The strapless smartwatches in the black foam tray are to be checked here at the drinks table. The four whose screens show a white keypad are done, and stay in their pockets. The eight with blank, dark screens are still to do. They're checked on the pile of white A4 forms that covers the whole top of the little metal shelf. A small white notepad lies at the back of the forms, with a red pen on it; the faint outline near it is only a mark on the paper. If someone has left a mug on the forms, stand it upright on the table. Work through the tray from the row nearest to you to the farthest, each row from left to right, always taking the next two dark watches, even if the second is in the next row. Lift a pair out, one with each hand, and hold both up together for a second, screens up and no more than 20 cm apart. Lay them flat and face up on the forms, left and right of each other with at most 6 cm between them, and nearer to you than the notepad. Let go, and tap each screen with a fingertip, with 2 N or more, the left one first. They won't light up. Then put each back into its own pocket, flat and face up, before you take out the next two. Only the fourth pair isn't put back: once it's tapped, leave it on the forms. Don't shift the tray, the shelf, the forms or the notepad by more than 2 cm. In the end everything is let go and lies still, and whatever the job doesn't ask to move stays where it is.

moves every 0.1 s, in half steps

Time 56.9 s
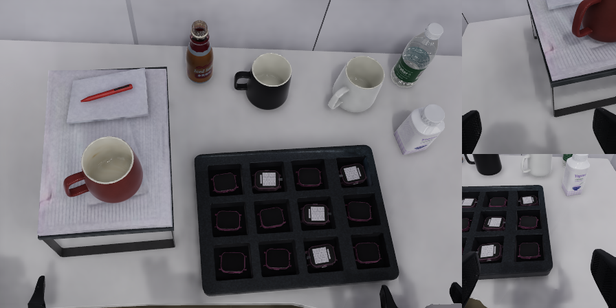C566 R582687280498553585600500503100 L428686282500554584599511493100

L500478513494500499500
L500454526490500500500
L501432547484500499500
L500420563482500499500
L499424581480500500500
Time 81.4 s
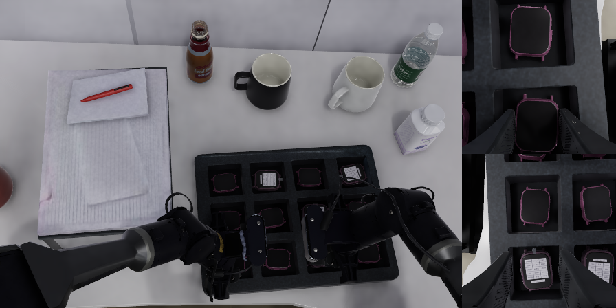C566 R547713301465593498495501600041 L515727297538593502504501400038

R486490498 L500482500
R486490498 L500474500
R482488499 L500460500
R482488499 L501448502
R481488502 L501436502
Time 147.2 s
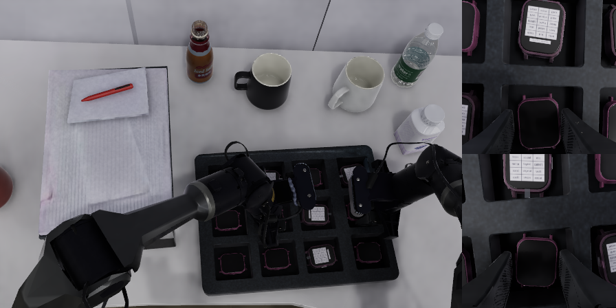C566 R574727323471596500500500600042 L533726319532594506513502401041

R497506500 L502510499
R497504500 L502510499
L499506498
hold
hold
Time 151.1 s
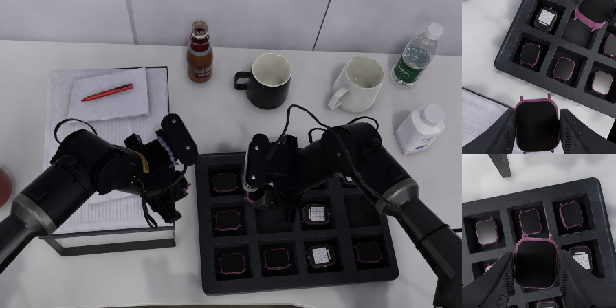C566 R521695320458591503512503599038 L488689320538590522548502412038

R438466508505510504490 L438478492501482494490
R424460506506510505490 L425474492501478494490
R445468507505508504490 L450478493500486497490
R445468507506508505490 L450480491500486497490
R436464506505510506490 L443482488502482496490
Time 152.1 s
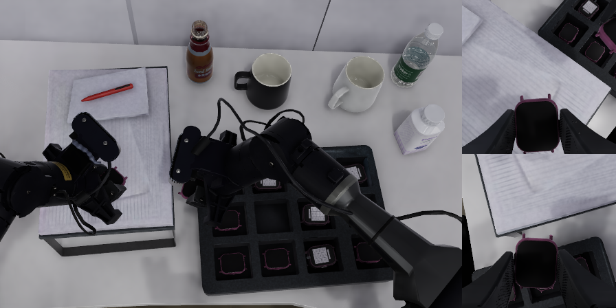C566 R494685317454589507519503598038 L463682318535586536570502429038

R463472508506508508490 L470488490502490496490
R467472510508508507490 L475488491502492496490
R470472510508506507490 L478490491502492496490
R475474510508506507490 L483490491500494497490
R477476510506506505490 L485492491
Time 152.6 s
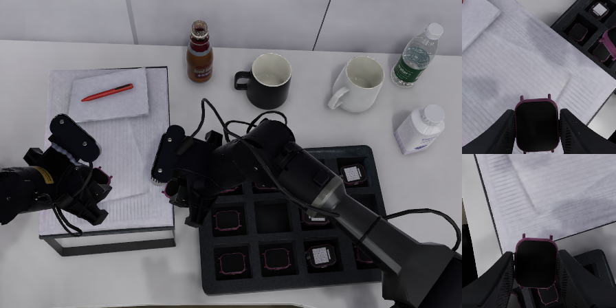C566 R488684317452587509522502598038 L458681318534585540574502433038

R479476509506506505490 L487492493500496497490
R479476509506504505490 L487492493500496497490
R482476509505504506490 L487492493502494499490
R485478509506504505490 L491492492
R492480509506504505490 L495492494
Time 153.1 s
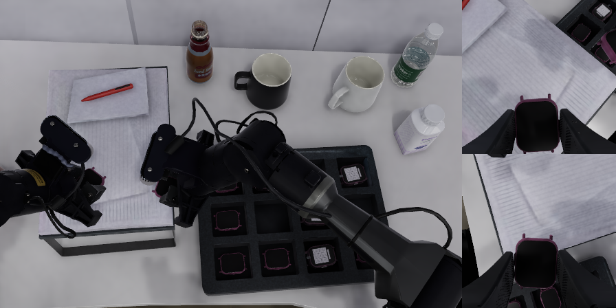C566 R485683317451587509523503597038 L457680317534585541576501435038

R495482509505504504490 L496494495
R497482512505504504490 L496494495
R497482512505504504490 L496494495
R499482511505504504490 L496496495
R499486508505502504490 L496496498
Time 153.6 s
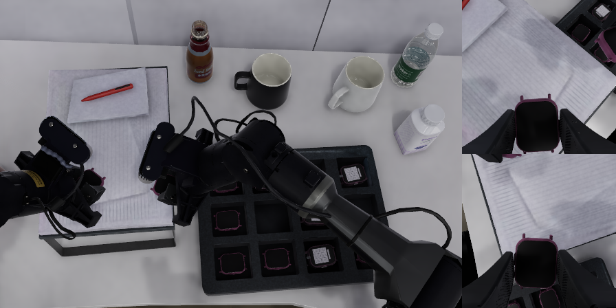C566 R485682317451586511524502597038 L456680316534585541576501435038

R499490506 L496496498
R500490503
R501492502
R500494500
R500494500
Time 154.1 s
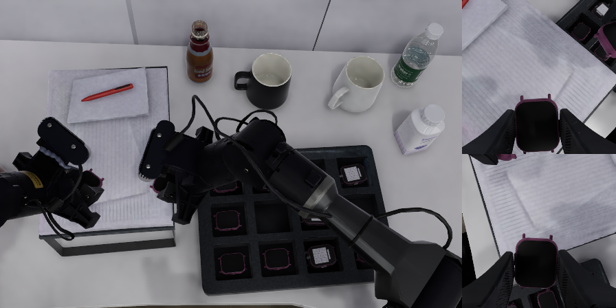C566 R484681318450586512524501597038 L456680316533585541576501435038

hold
hold
hold
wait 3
R484508502499496498490 L497510502500508500490
R468516504499492498490 L492520506500518500490
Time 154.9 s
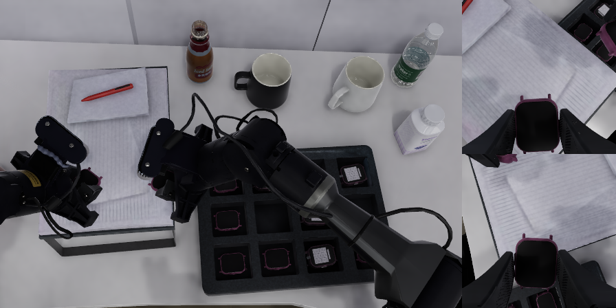C566 R483679319449585513524500597038 L455680317533584542576502435038

R455528504498486497490 L492532506500526500490
R451540502498484494490 L495542504497528500490
R465536497496486495490 L501538502496522498490
R472534494496488495490 L501538502496518498490
R477532493495490496490 L501538502495516496490
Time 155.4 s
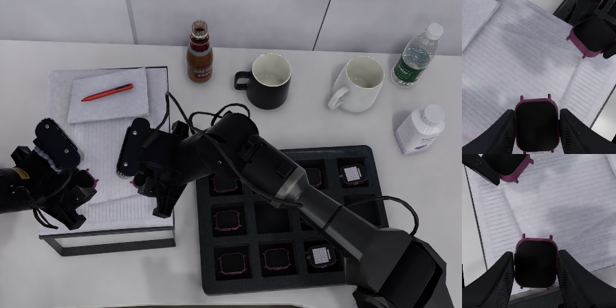C566 R476684321449585511517498598038 L453685318539584537565503424038

R477530493495490496490 L501538502495514496490
R483532491495494496490 L503536500496510498490
R490532490495496496490 L506532501496504498490
R494530489496496498490 L506530501
R495532491 L505528504
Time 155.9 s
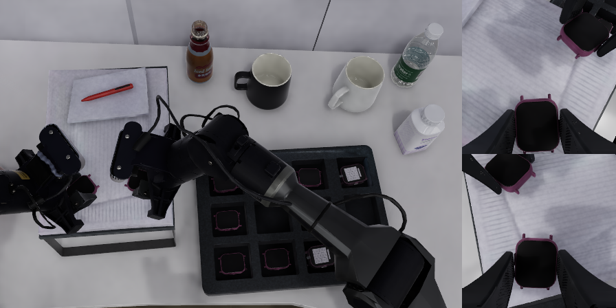C566 R474687321449586509515498599038 L452689317540585534562503421038

R497536492 L505528504
R497534492 L505528504
R497526492 L507522502
R497520492 L505516504
R497516492 L505512504
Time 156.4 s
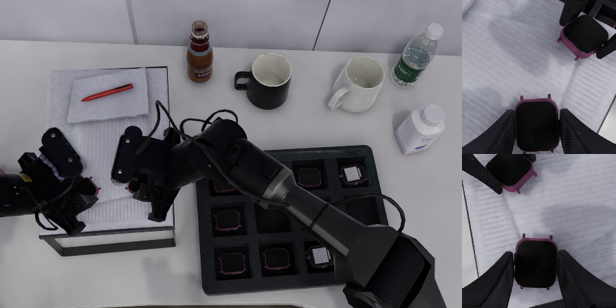C566 R473690321449586509514498599038 L452692318541585534562502421038

R498516491 L507512502
R498516491 L506512501
R498514494 L506512501
R499510496 L506508501
R499506498 L503506500
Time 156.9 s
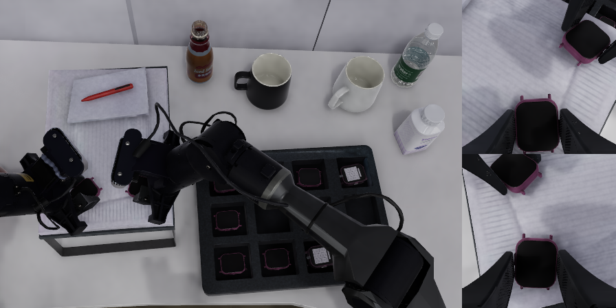C566 R473692320450586507514500599038 L453693318541585534562501422038

hold
hold
hold
hold
hold
R494498499498502501517 L504496502502500499516
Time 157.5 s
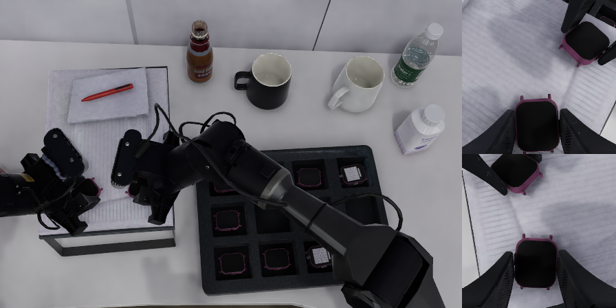C566 R473692320450586507514500599041 L453693318542584534562501421040

R488496501500502503517 L506490505502498499516
R488486501500504503511 L506478505502496499511
R492476503501506504500 L504466505503494498500
R495472504500508507500 L498464507503494498500
R500474503501508504500 L491468505502496499500
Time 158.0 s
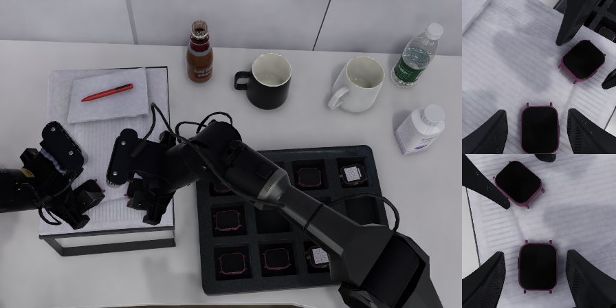C566 R471691320449585507515501599054 L454690320542583536564501423052

R502472506502508506500 L483478511502496499500
R502470509503508508500 L476486518502494499500
R504472515503506508500 L474500522
R506476521502506506500 L475510524
R508482527502506503500 L482520516
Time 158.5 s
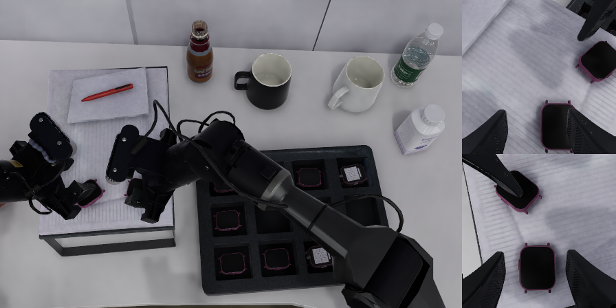C566 R471688320446584509517500598054 L450690323542583538566500425052

R508484534502504503500 L489526511
R510490535 L492532506503498500500
R512500531 L491536502
R511506524 L492524499
R510510520 L490524497
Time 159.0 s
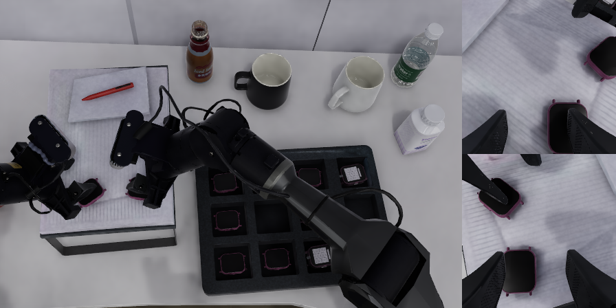C566 R471687326445583511519500598054 L449692324544581540567501425053

R508512514 L489524496
R509516511 L489524496495498504500
R507520510 L490504497495498504500
R507524510 L493482498495500504500
R507530510 L496470498495500504500
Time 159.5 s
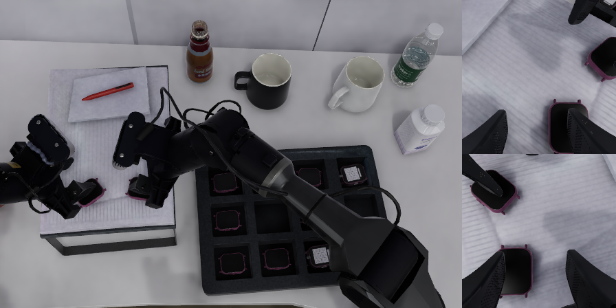C566 R472691326445583510518500598054 L449692325543581540567501426053

R509536508 L498462497
R509526508 L503466490
R510522507 L508476484
R510522507 L515484476
R510522507 L518486474
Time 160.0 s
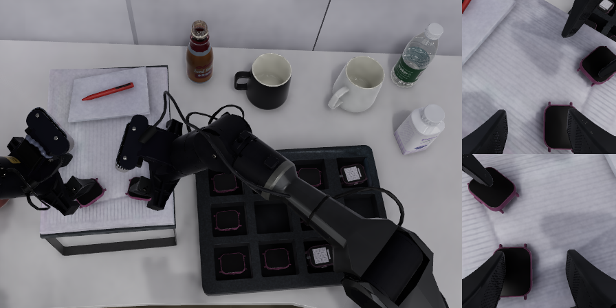C566 R472692326443582511518500598054 L450687324543582539567500426053

R508500507498502494500 L520492470
R508480507498502494500 L518498468
R505466504 L513504475
R506456498 L508504484
R504462482 L503506490
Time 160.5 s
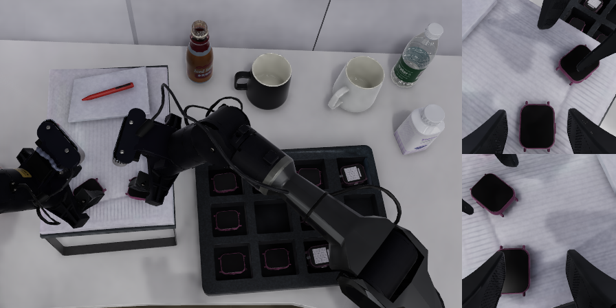C566 R472688327445583510519500598054 L454688319543582538567499425053

R500474467 L499506496
R497488460 L498508497
R497496457 L496510498
R499506473 L496514498
R501510489 L496516498
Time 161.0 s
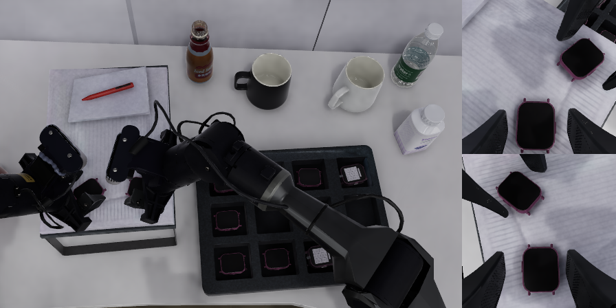C566 R471690320446584509518502598054 L454691319542583538567499426053

L499510498
R502502503 L500508500
R502500503 L500506500
R502502503 L500508500
R502502503 L500508500
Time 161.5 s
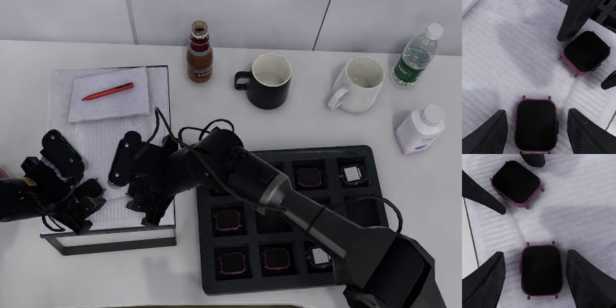C566 R471694320447584509520502598054 L454694318542582538567500426053

R502502503 L500508500
R501502502 L500510500
R501498502 L500510500
R501492502 L500506500
R502492499
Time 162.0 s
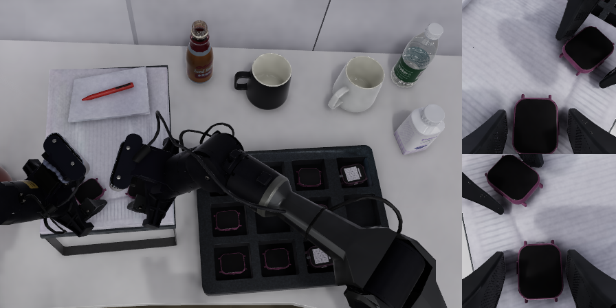C566 R471695320446584510520500598054 L454696318542582539567501426053

R502492499
R502492499
R502492499
R502492499
R502492499
R500494500
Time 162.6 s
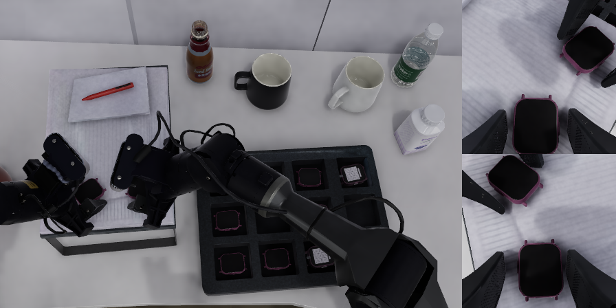C566 R471695320446584511520500598054 L454696318542582539567501426053

R500496500
hold
hold
R500498500500500500474 L500500500500500500475
R500500500500500500474 L500500500500500500475
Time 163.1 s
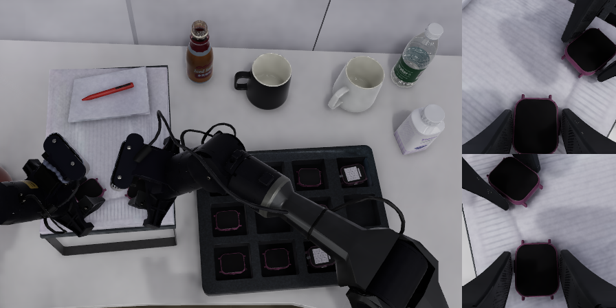C566 R471694320446583511520500598040 L454696318542582539567501426040

R500500500500500500487 L500500500500500500486
R500500500500500500491 L500500500500500500490
R500492500500500500491 L500490500500500500490
R500484500500500500491 L500482500500500500490
R500468500 L500468500
R500454500 L500454497
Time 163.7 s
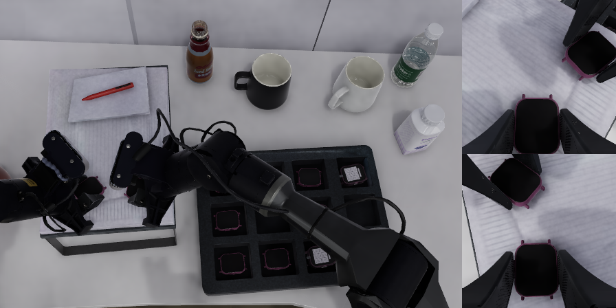C566 R471692320445583511519500598038 L454693319542582539567501426038

R520456500499500498490 L502454499498502501490
R541466501498500494490 L504458499497504502490
R565480503497498490490 L518466501496510505490
R582492508497496487490 L530474502495514506490
R593506509499494486490 L542486503495516506490
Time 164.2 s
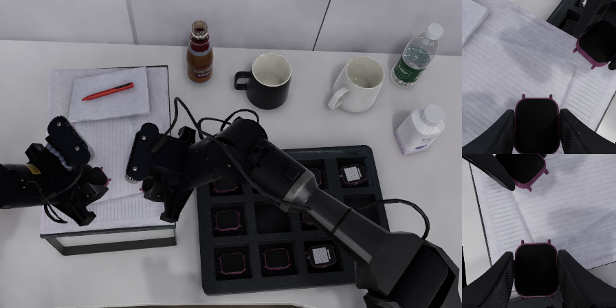C566 R480686320448585509517499599038 L458686320543583536563501422038

R596516507497494487490 L552492503495516506490
R574514504495496491490 L542494503496512505490
R572516502495496491490 L545496503496512505490
R578518503495494491490 L554498504498514504490
R577518501497494492490 L554498504498514504490
